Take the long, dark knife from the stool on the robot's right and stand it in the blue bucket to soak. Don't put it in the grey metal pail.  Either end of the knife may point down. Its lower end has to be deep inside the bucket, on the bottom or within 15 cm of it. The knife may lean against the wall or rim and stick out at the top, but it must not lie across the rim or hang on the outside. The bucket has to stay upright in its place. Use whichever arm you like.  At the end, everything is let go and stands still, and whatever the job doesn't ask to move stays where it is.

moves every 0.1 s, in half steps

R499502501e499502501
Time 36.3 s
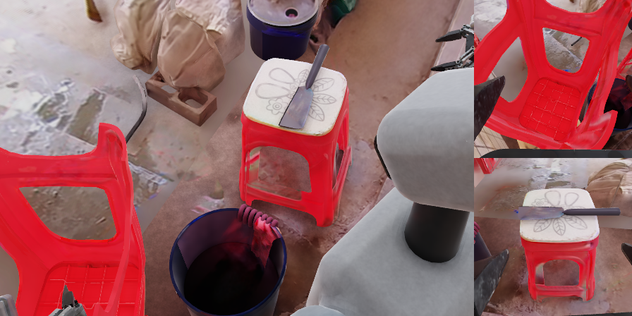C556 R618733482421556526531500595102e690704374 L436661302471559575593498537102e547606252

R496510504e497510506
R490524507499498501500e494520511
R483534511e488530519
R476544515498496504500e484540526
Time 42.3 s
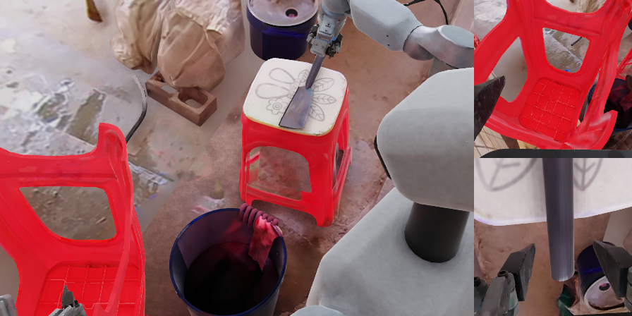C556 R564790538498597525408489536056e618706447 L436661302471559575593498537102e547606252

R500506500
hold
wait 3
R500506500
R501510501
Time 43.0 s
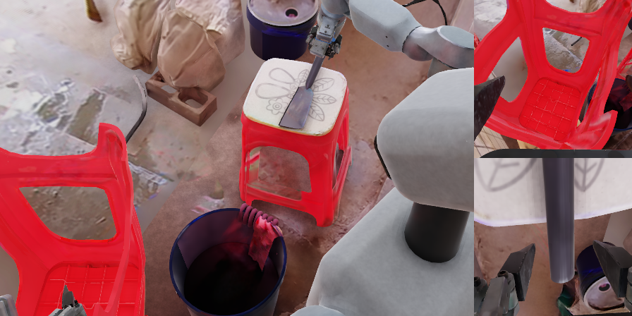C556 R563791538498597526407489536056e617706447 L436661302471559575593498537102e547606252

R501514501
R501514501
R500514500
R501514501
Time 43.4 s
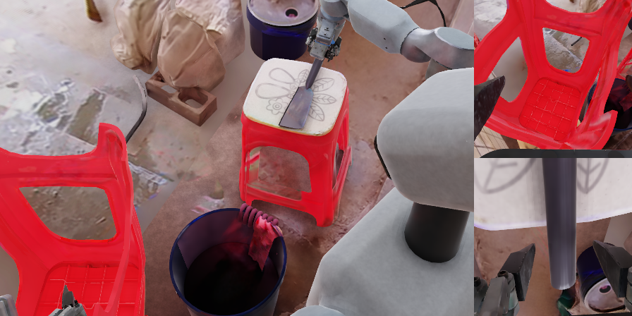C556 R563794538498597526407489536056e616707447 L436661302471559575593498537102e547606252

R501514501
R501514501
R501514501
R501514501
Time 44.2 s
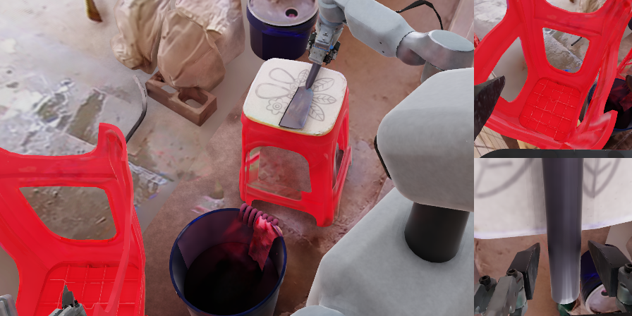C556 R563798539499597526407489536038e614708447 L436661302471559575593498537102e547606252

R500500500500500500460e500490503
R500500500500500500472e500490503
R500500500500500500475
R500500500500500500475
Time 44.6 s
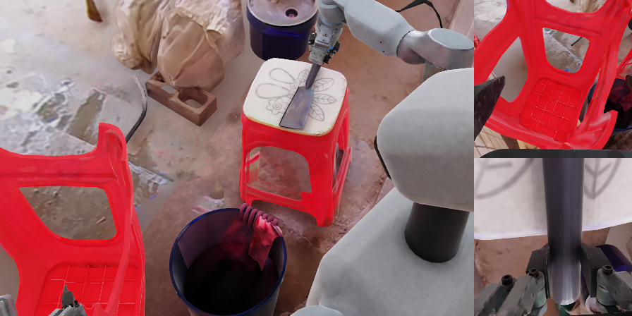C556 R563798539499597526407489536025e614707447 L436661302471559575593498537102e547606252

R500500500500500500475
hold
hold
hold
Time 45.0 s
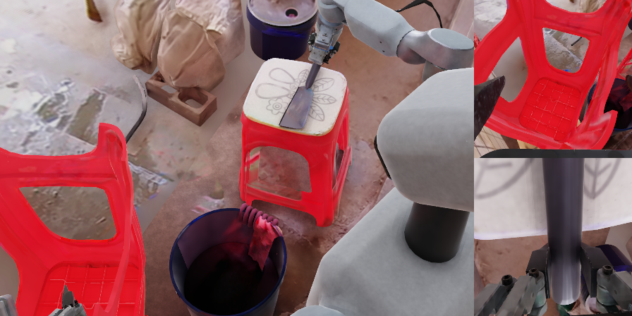C556 R563798539499597526407489536025e614707447 L436661302471559575593498537102e547606252

hold
R504478499499500501490
R506458497497500503490
R506420497494500506490
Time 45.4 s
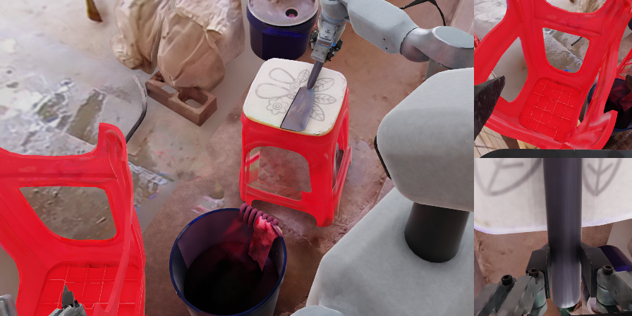C556 R565794537499597523407490536025e616705448 L436661302471559575593498537102e547606252

R503396497494498508490
R500382497494498508490
R503384492494498508490
R496388479493498510490
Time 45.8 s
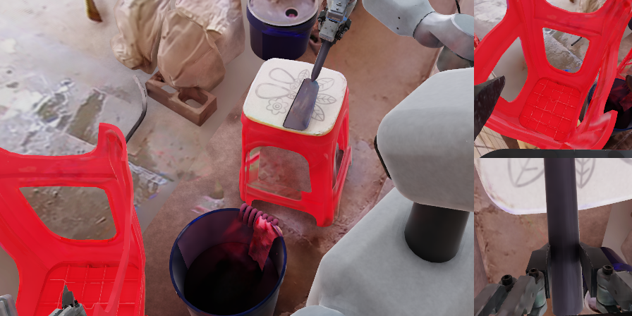C556 R567774534494598517407488536025e622698448 L436661302471559575593498537102e547606252

R498390472493498510490e538450500
R493396460493498510490e542446498
R494400453494498508490
R493404446496498507490
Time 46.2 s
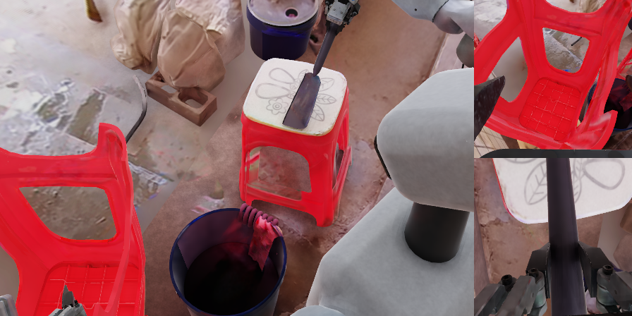C556 R566755525488599510408485537025e630689447 L436661302471559575593498537102e547606252

R490406443496496507490
R494404445496496504490
R498404449497498503490
R500402450
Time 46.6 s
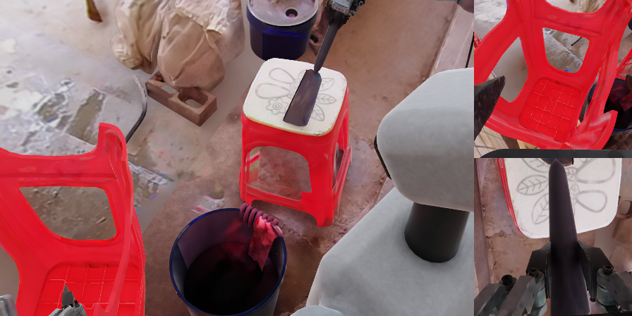C556 R565738513485599506408484536025e637672445 L436661302471559575593498537102e547606252

R498400449500500503490
R499436470
R502470496
hold
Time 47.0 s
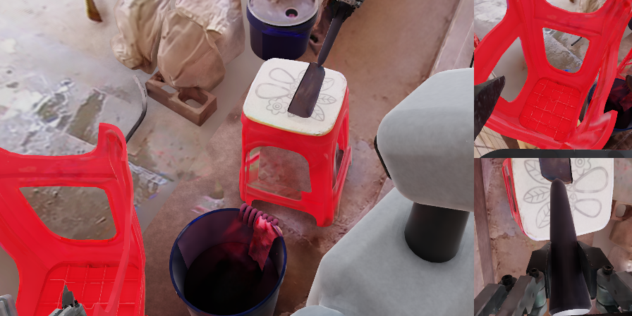C556 R565729508484599505408483536025e640663441 L436661302471559575593498537102e547606252

R497494500
R496492501
R496494501
R496494501
R497496500
R497496500
hold
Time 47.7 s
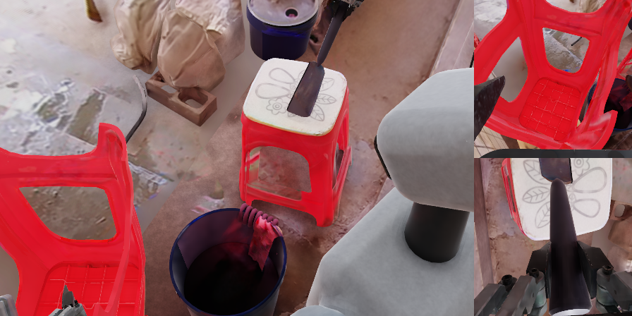C556 R565728508484599506408483536025e640662441 L436661302471559575593498537102e547606252

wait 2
R485500481500494500490
R471502464501490499490
R459502448503486497490
R456502442503484497490e499472493
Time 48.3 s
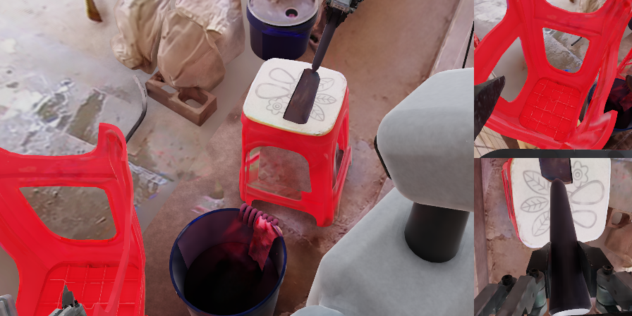C556 R559728501484599506406483530025e640662441 L436661302471559575593498537102e547606252

R453502439501482499490e495466491
R474500461503488497490
R477504461503490497490
R466504452503488497490
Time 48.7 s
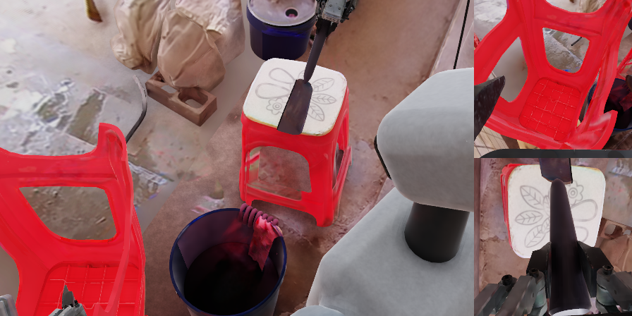C556 R552728492484599506404484521025e639657440 L436661302471559575593498537102e547606252

R455504438500484497490e482466495
R470502460501488499490e485460493
R476502463503490497490
R470506454502488496490
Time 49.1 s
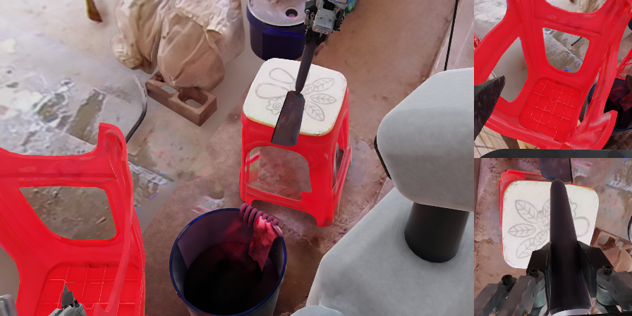C556 R545728482485599506402484513025e637652439 L436661302471559575593498537102e547606252

R455504438503482497490
R471502461501488499490
R473502463501490499490e478464491
R463502452503488497490e469456491
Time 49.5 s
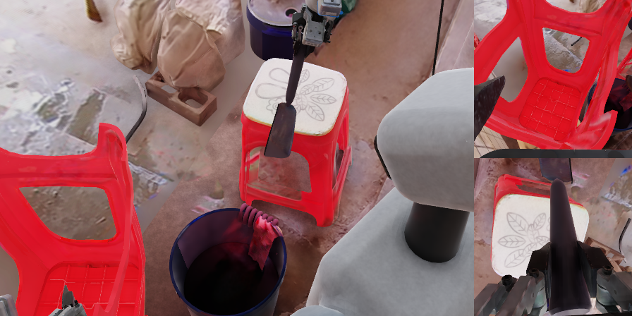C556 R537729473485599506401484504025e633648439 L436661302471559575593498537102e547606252

R459502440503484494490
R478506463500490497490
R473506463501490499490
R466506452503486497490e468470492
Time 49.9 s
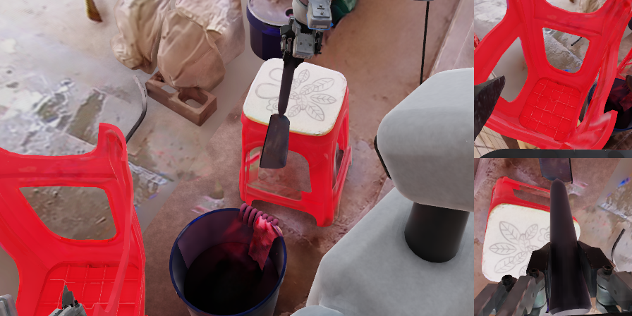C556 R530729464486599506401486496025e627643438 L436661302471559575593498537102e547606252

R454506437503482497490e455462490
R476504463500490497490
R478506465500490497490
R469508455503488497490
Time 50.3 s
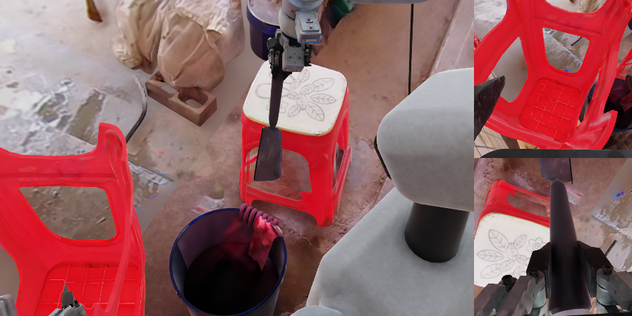C556 R524729455486599506402487487025e621638437 L436661302471559575593498537102e547606252

R455508438503484497490
R473506460501488499490
R473506463501488499490e466480491
R467508454503488497490e456476489
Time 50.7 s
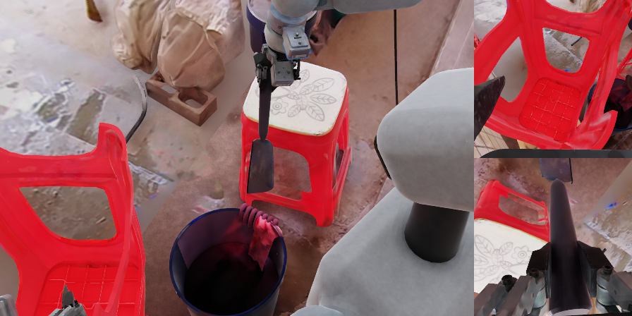C556 R516730446486599506403488478025e614635436 L436661302471559575593498537102e547606252

R458508438502484496490
R474506464500490497490
R474508464501490499490
R466510455501488499490
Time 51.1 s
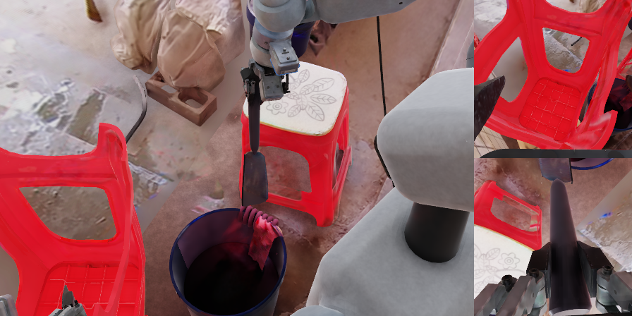C556 R510731437487599506405490470025e606632434 L436661302471559575593498537102e547606252

R455512438501482499490
R473510463501488499490
R475512465503490497490
R467516457503488497490
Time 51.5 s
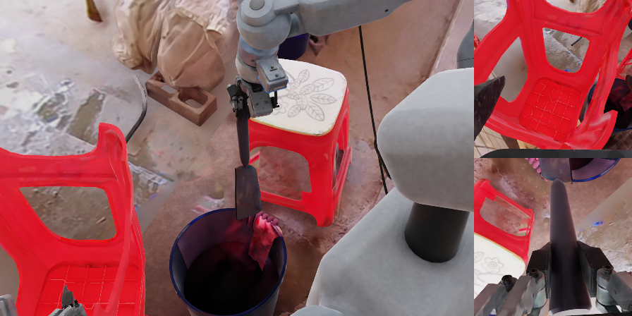C556 R503733428488599507408491462025e597630432 L436661302471559575593498537102e547606252

R456518439501482499490
R473512465501490499490
R475518468501490499490
R467524460501488499490
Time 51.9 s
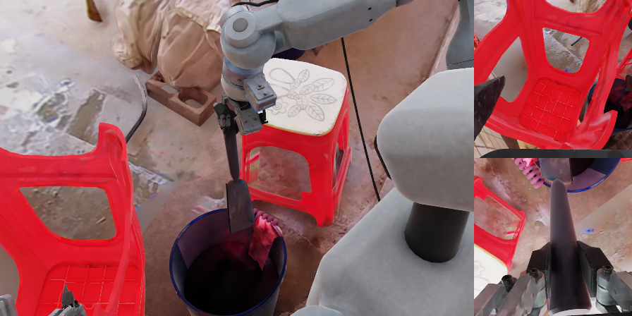C556 R496736419488599506412492453025e588630431 L436661302471559575593498537102e547606252

R459530442502484496490
R474520467501490499490e462522503
R477526473501490499490e467530512
R475540465501488499490
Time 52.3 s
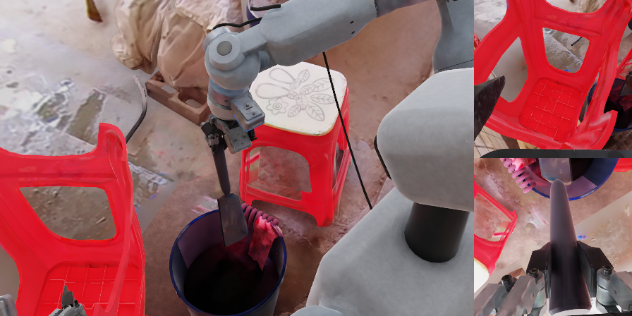C556 R490741411488599507416494446025e580634430 L436661302471559575593498537102e547606252

R470550448500482497490
R482532470500490497490
R489540483501492499490e474540513
R488556484500490500490e474554522
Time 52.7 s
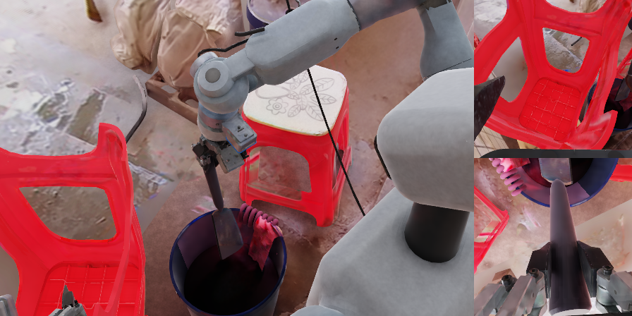C556 R486749405488599507421495439025e572639430 L436661302471559575593498537102e547606252

R492576472499488499490
R498578474499490499490
R502578484500492497490e475562518
R507580490500492497490e481572524
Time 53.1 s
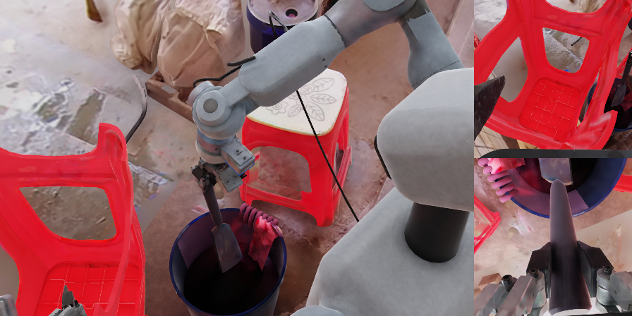C556 R485763401487599506426495433025e566649433 L436661302471559575593498537102e547606252

R506554489
R504552490499496499490
R502562496500496500490
R509580492500494497490e484572515
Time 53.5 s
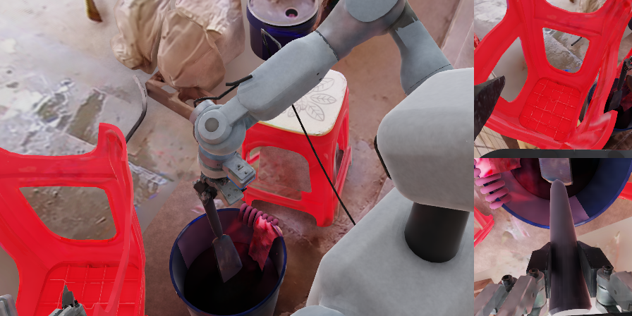C556 R485774399487599506429494430025e563657435 L436661302471559575593498537102e547606252

R509554495e495562518
R506554492
R500562494499498501490
R507580493499496499490
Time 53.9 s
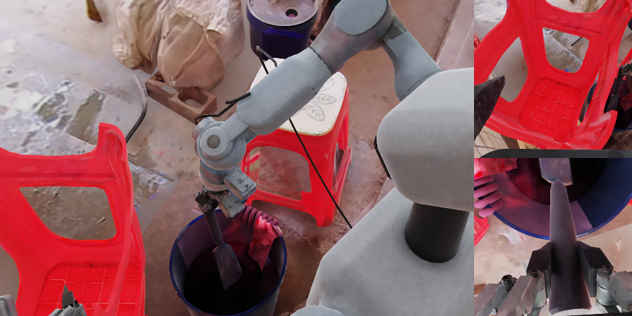C556 R485786398487599505430494429025e561668437 L436661302471559575593498537102e547606252

R511554495e497558508
R507552496e501566510
R503564494
R509582492
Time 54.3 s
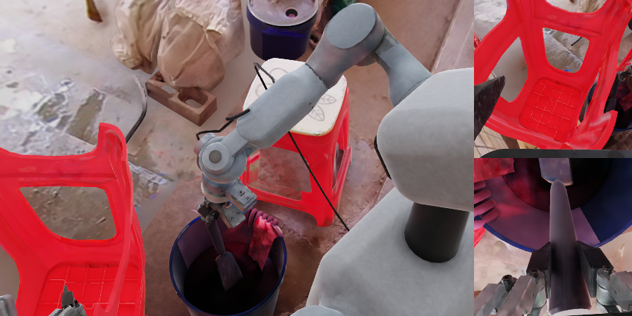C556 R485797397487599504431494428025e560679438 L436661302471559575593498537102e547606252

R510554496
R508552500e504558502
R503564500e504574502
R510584496
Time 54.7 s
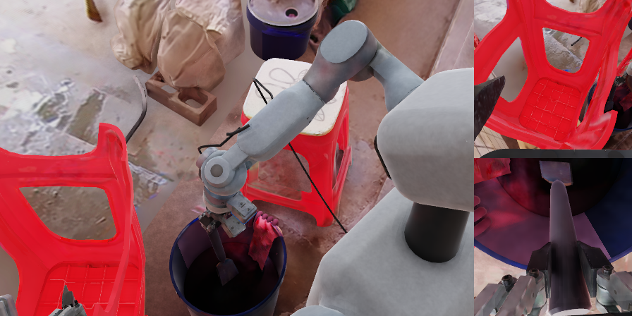C556 R486809397487599505431494428025e560689437 L436661302471559575593498537102e547606252

R509554495
R506552500
R501564501e503564492
R507578502e506576489
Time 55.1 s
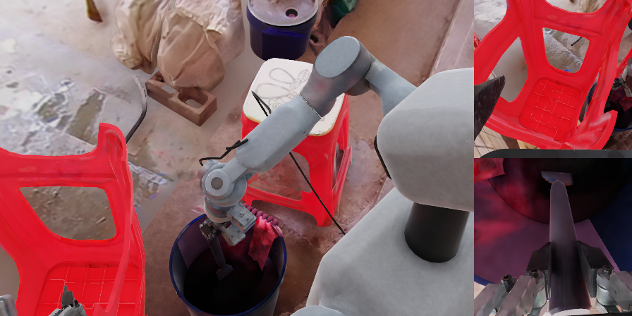C556 R485820397487599505431494428025e559698436 L436661302471559575593498537102e547606252

R510556496
R504542499
R500540500
R506542500e507546490
